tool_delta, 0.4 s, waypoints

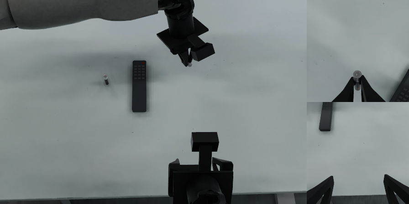R 83 650 153, -1 74 67, 100 1 1, 69. L 82 713 430, 19 93 -31, -88 2 -48, 10. Camera 805, 0 91 41, 100 0 0

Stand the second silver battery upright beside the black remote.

R500500500500500500501 L496516509500535499494
